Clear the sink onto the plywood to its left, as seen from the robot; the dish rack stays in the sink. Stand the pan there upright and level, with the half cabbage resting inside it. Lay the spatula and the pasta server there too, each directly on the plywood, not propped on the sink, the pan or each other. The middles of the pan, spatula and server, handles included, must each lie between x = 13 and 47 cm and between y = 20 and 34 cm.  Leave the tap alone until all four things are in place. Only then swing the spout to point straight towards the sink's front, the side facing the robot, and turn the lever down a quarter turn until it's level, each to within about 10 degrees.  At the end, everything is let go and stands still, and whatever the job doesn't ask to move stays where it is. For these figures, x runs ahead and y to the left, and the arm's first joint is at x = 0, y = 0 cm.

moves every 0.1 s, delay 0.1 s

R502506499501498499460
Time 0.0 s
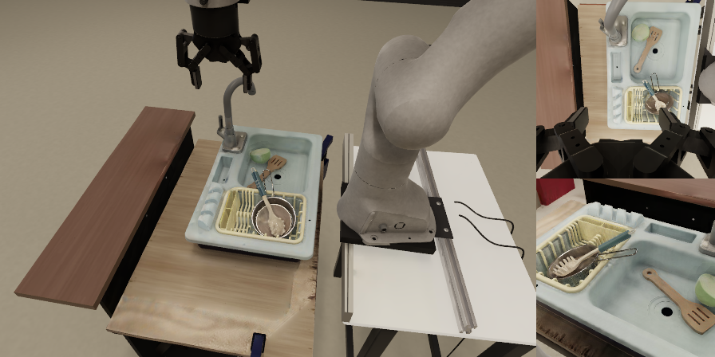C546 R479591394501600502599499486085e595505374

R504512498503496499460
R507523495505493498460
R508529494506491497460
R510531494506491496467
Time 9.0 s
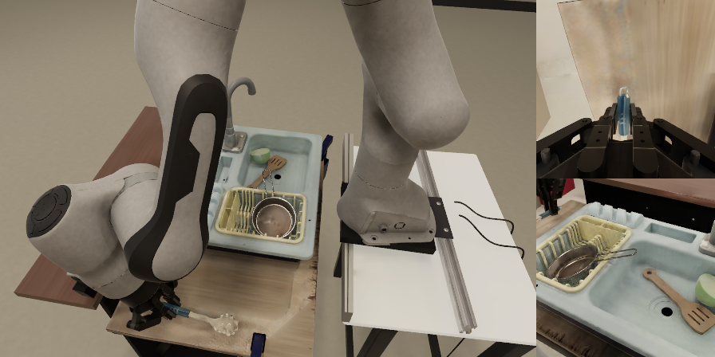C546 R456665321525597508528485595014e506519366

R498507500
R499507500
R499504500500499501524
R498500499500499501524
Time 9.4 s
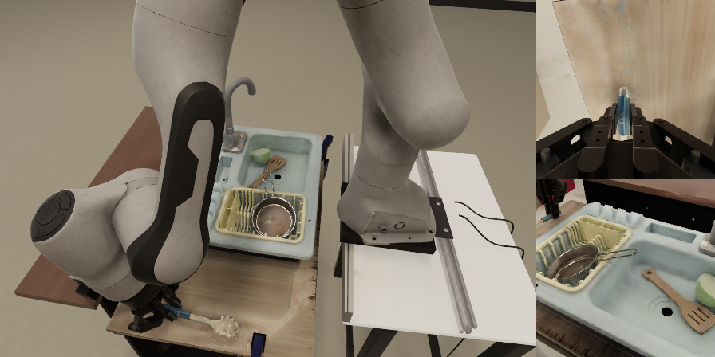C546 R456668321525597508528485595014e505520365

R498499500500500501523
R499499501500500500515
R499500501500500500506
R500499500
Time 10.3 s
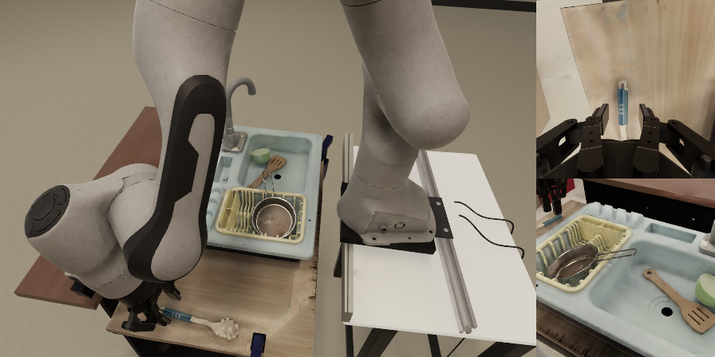C546 R455665321524597508527485595037e506519366

R513458521502513501500
R518466525502516501500
R519478526502514500500
R516481525502513501500
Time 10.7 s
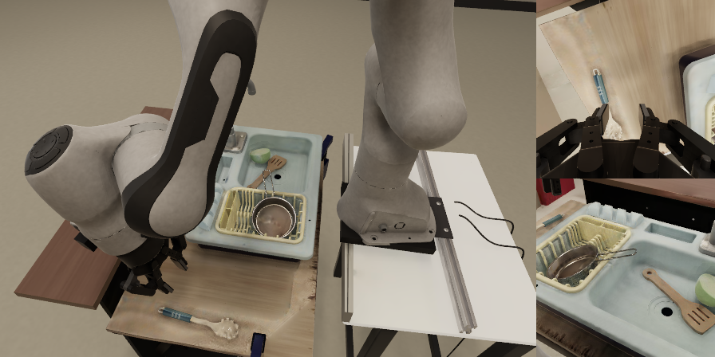C546 R459648328524597507544483588037e520508369

R517484525502513501500
R517485526502513501500
R518488528502513500500
R518490528502512501500
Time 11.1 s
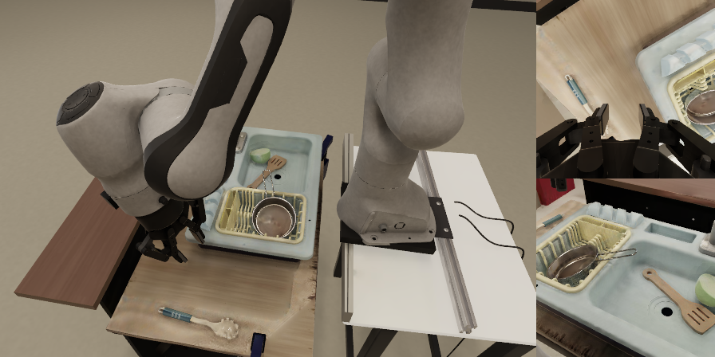C546 R466641341524597505563480575037e535502372

R518492529501512501500
R519493529501512501500
R518494529501512501500
R518495529502512501500
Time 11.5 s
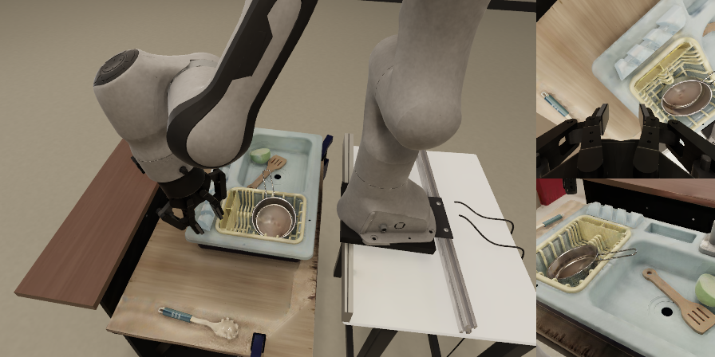C546 R474637353524597503576479562037e547499374

R518495528502512501500
R518495529502512501500
R518496529502512500500
R519496529502512500500
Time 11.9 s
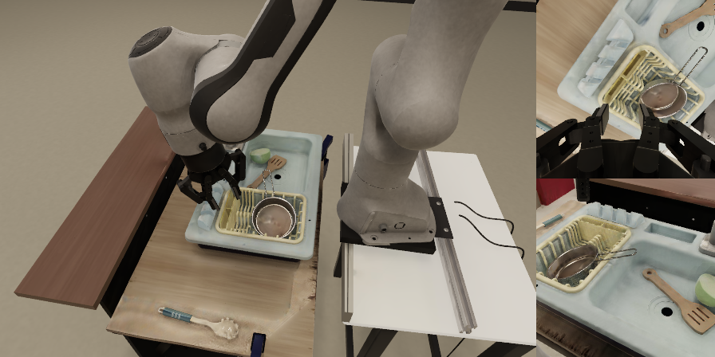C546 R481635366523597502586478546037e558497375

R519498529501511500500
R519499530501511501500
R519502530502511501500
R517503527502510501500
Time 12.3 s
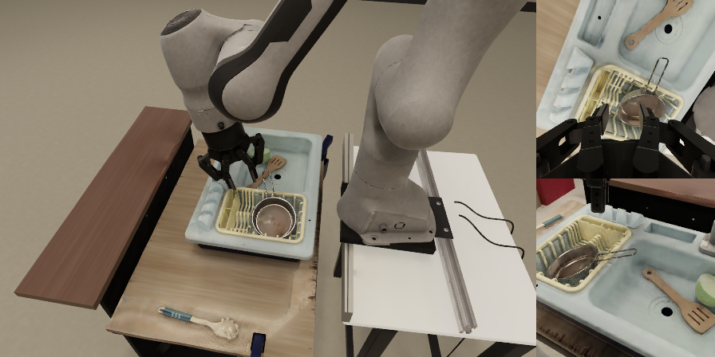C546 R489634378523597500593478529037e566498375

R510503517501506500500
R508502514501505500500
R507502513501505500500
R510503515501505500500
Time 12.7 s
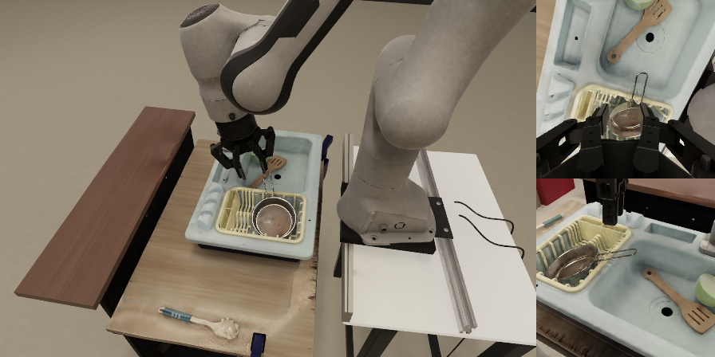C546 R494635386523597499596477519037e570498375

R507502512501504501500
R505501508
R504501507501502500500
R504501507
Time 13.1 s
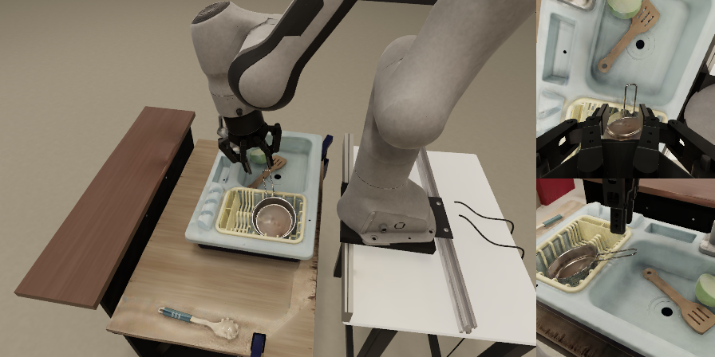C546 R496636390523597499596478514037e572498374

R504501507501502500500
R504502506500503500500
R504502507
R502501505
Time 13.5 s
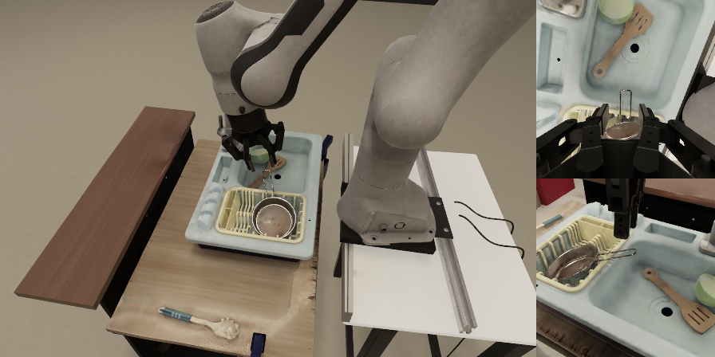C546 R498637392523597498597477510037e573498374

R501500502
hold
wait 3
R502506500501501500500
R503512501
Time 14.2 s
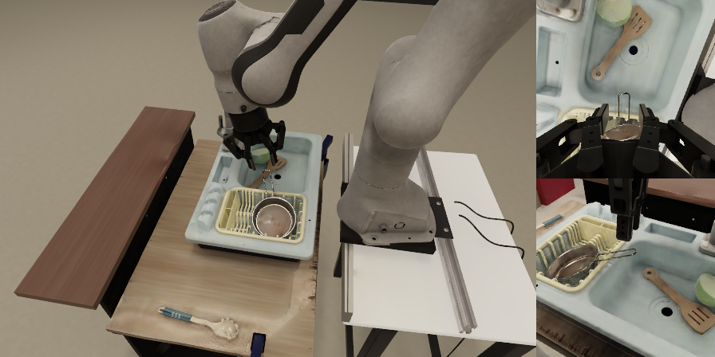C546 R499637393523597498597477510037e572498374

R504517501501501500500
R502515501
R502511501
R501509500
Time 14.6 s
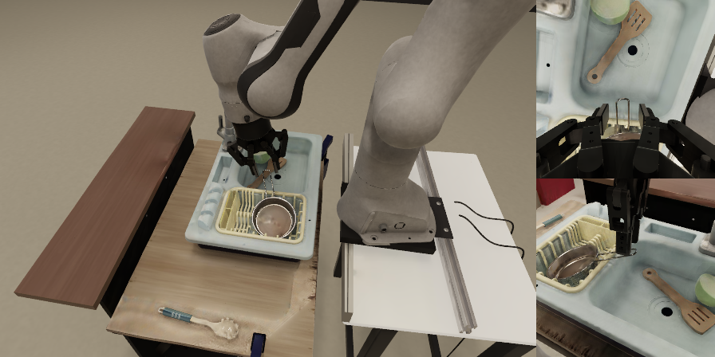C546 R500643393523597499597477509037e568498376

R501507500500501500500
R501507501
R501507501
R501508500
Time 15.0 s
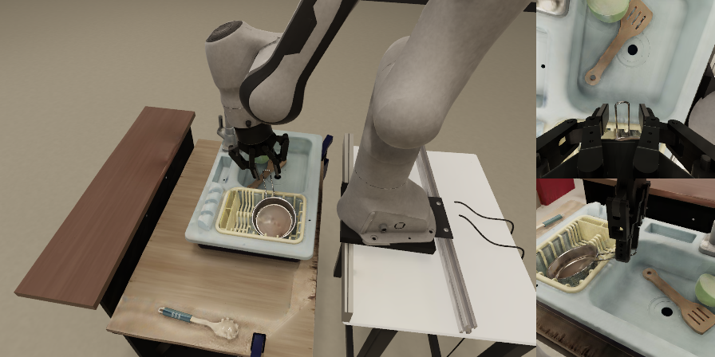C546 R501645393523597498597477508037e565497376

R501507500
R500504501500500500462
R500501501501500500462
R500500501501500500465
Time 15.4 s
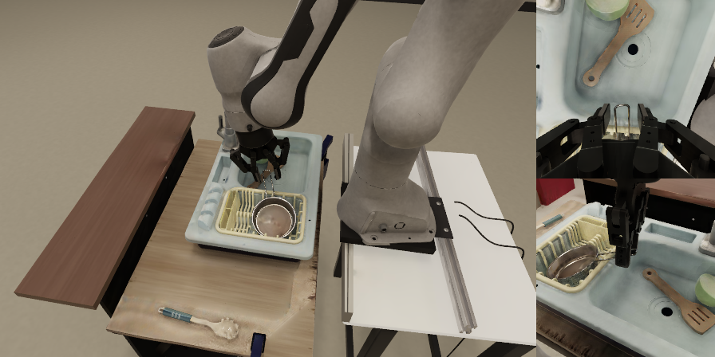C546 R501647393523597498597477508030e562497377

R500500500500500500475
R500501500500501500482
R500500500500501500482
R499500500500500500482
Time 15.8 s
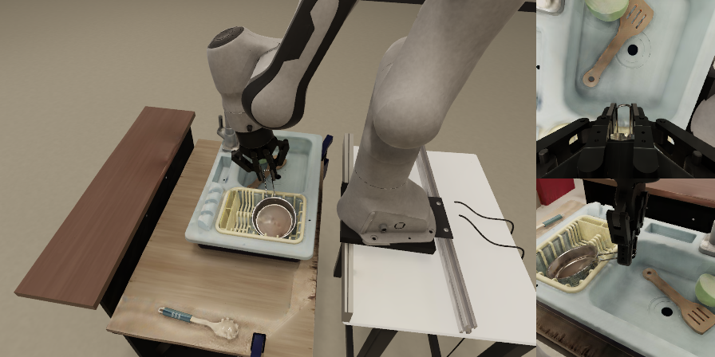C546 R501647393523597499597477507018e563497377

hold
R499496500
R500491500
R500479500
R501469499
R500465499
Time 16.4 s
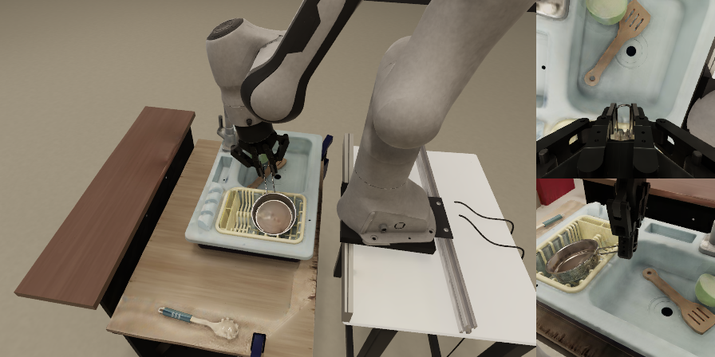C546 R501642394523597499597477507018e569498375

R501466498
R501477499
R501485498
R501495498
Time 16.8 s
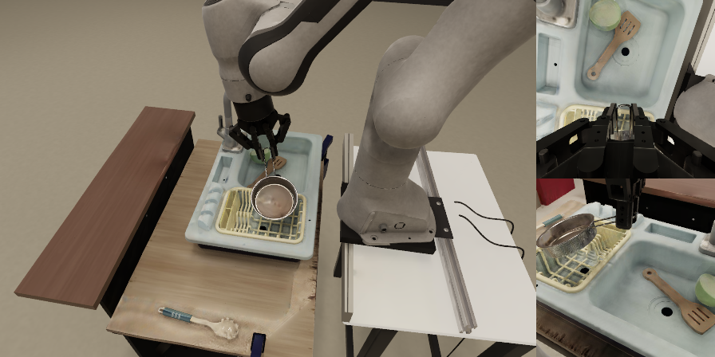C546 R501630394523597499597478507018e583501371

R500498499
hold
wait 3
R498501492499497500490
R496502485498493499490
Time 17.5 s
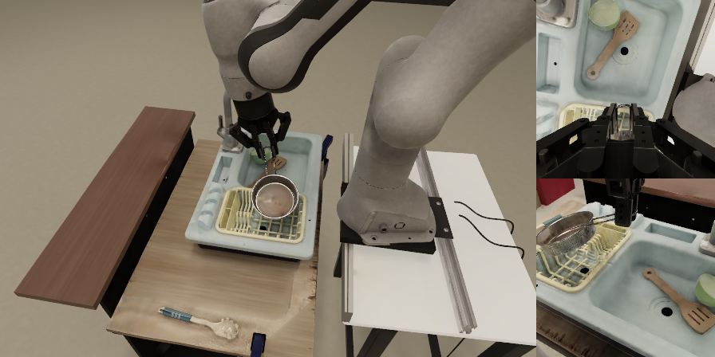C546 R501630393523597499597477509018e583501372

R492504474497488498490
R489505470496485498490
R488506467496485499490
R489506468496485499490
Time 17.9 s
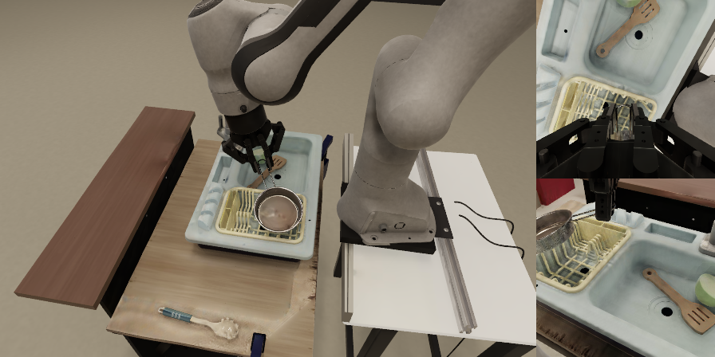C546 R498631383525597499593476528018e578499375

R490506468496485498490
R489505467496485498490
R489506467496485498490
R489506467496485499490
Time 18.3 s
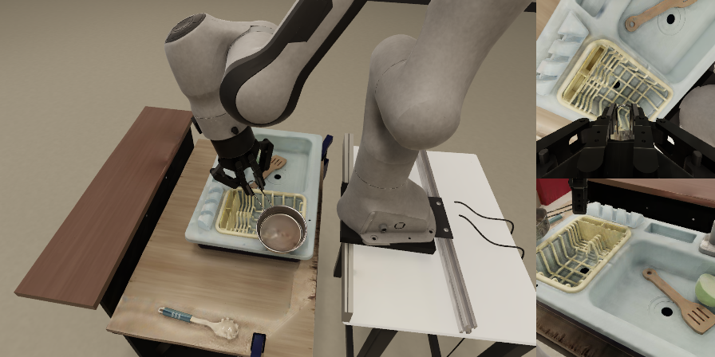C546 R494633369528596500583476550018e569498376

R489506468496484499490
R489505468496484498490
R490506468497485498490
R489508468496485498490
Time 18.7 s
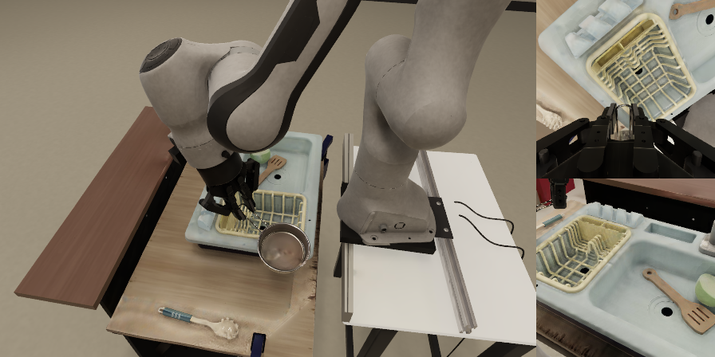C546 R490635357530595501570478568018e560497376

R490511469496484498490
R490513470496484498490
R490517471496484498490
R490520474496484498490
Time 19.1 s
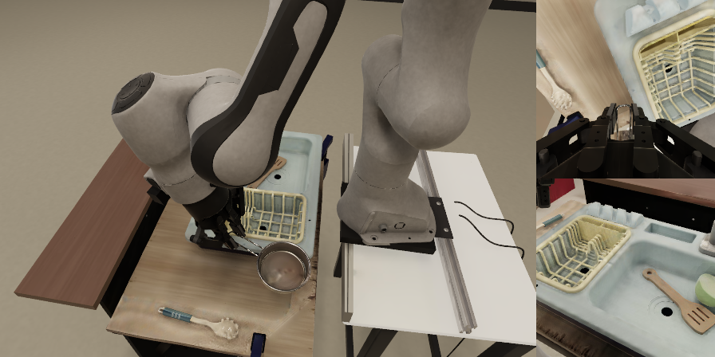C546 R486639344532595503550480584018e548498373

R492525479496485498490
R493528482496485499490
R495530488497488499490
R497528493498491499490
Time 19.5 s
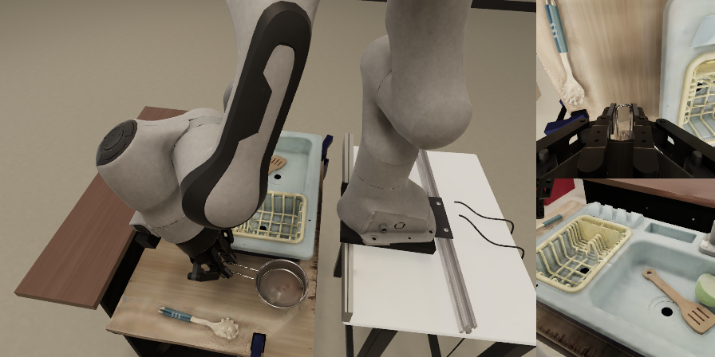C546 R483651334534594505526485595018e532503369

R497521497498493499490
R498515499499496500490
R498512500500497500490
R499513500
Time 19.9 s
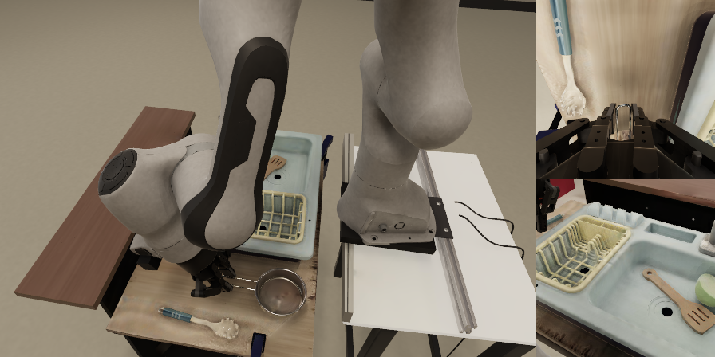C546 R483659332535593506518487598018e523507367

R499512500499498500490
R499509500
R499506500
R500507500
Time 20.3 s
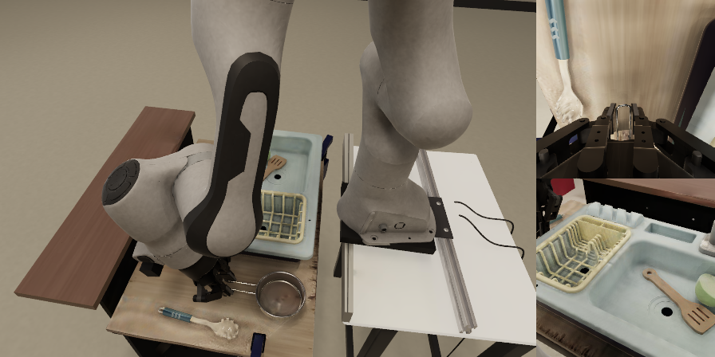C546 R483663332535593506516488598018e519510366

R499508500
R499508500
R499505500
R500501500500499500514
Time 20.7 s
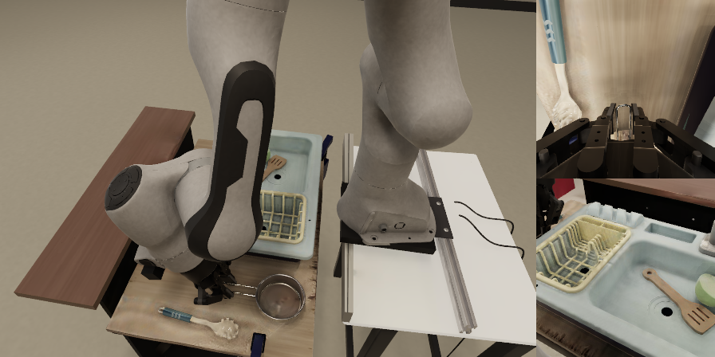C546 R483666332535593506515488598018e517511366

R500500500500499500514
R500500500500500500514
R500500500500500500507
hold
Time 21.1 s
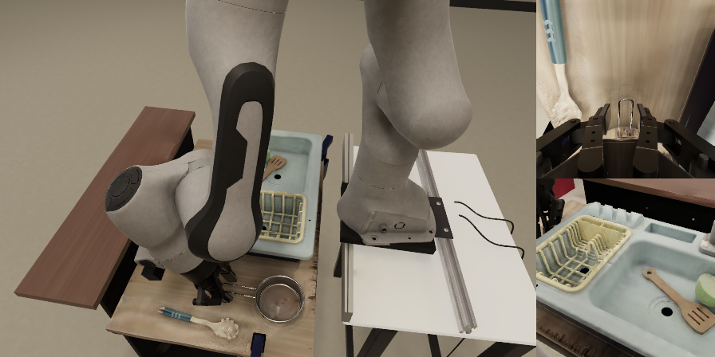C546 R483666332535593506515488598032e517511366

hold
R498492500
R497485499
R497473502502506501500
R499467504504512502500
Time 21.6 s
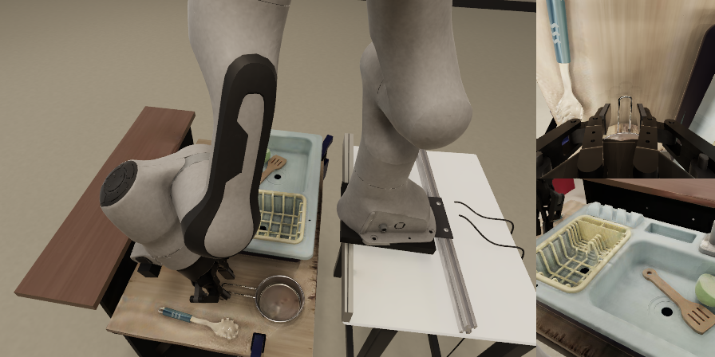C546 R482664332535593506515488598032e519510367

R501472508505514502500
R503480509505516502500
R504488510505517502500
R503487510505517503500
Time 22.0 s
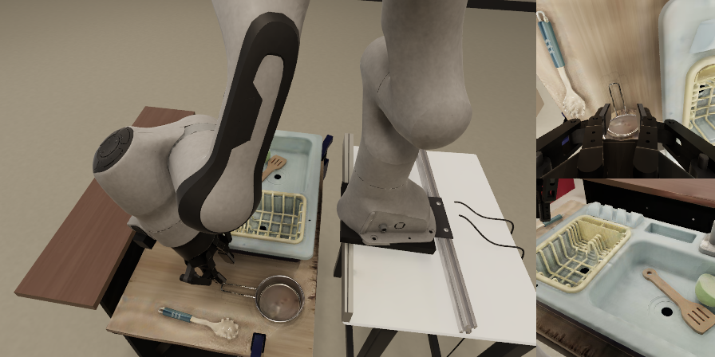C546 R481652336533594506538481590032e530504369

R503485510505517503500
R504487510505517502500
R504489512505517502500
R503490512504517502500
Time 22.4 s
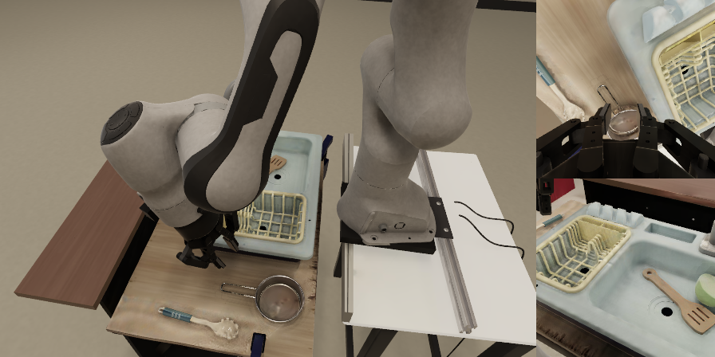C546 R482647339531595505558477578032e537501371

R504490512504517502500
R504491512504517502500
R504493512505517502535
R504493513505518502535
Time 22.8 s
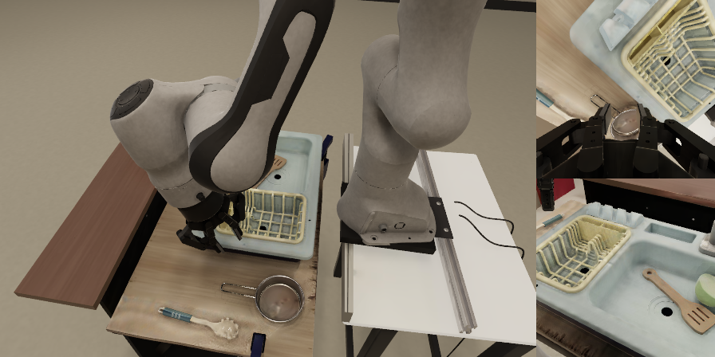C546 R483643344530595503577474558032e544499373

R504494514504517502532
R504494515504517502523
R504495515504518502514
R504496515504517502506
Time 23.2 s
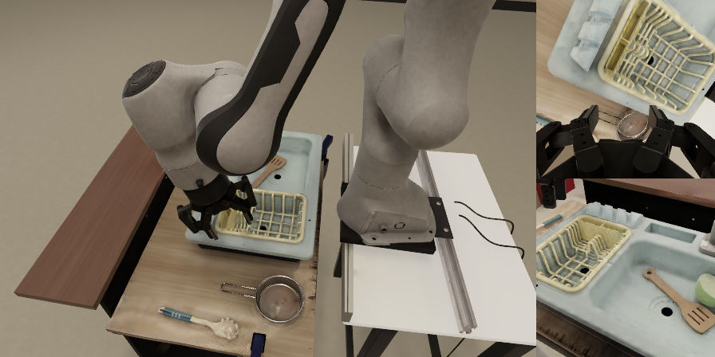C546 R484640351527596502591473530064e551498375

R504497515504517502500
R504498515504517502500
R504499516503517503500
R504500517503518503500
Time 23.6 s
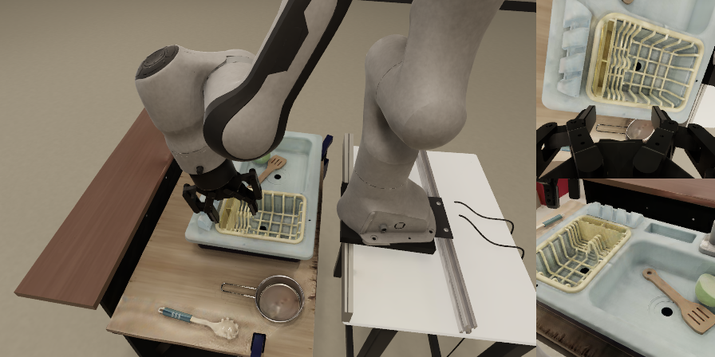C546 R485638357526597501597474504067e556497376

R505500517503518502500
R504501516503517502500
R503501516503517502500
R504502518504517502500
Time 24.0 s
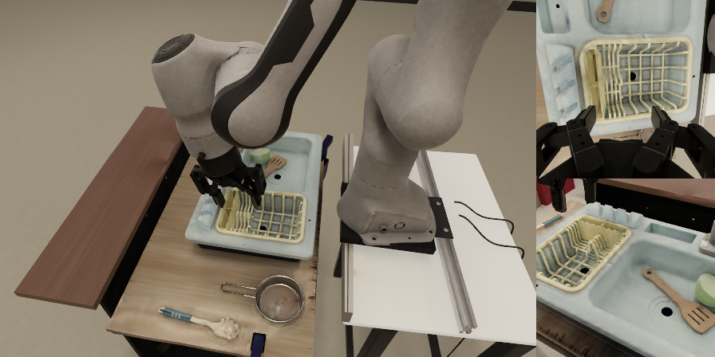C546 R487638365523597499595478476067e561497376

R504502518504518502500
R504502518504518503500
R504502518503517503500
R504502519503517502500
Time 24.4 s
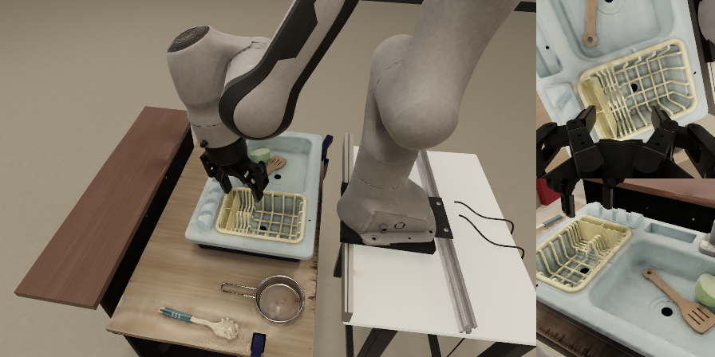C546 R488639372520598499585482451067e564497376

R504502519503517502500
R504502519504517502500
R505502518504517502500
R504502518504517502500
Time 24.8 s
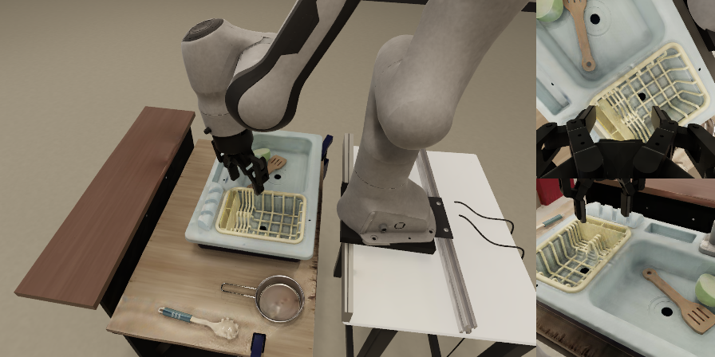C546 R490640379518598498572486432067e566498376

R503502518504518503500
R504502518504518502500
R505502518504517502500
R504503519504517502500
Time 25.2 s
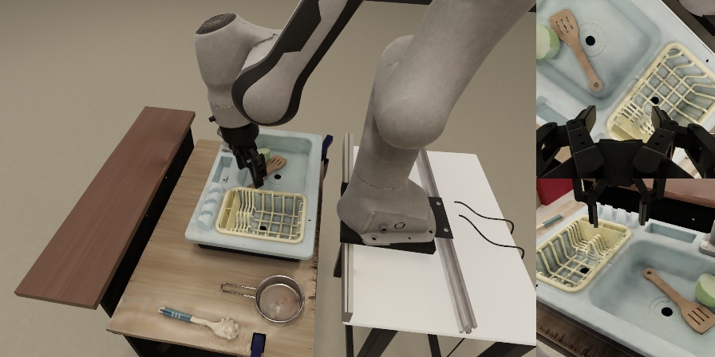C546 R492640387514599499548492412067e569498374

R504503519504517502500
R505503518503517502500
R504503518503517502500
R504504519503517502500
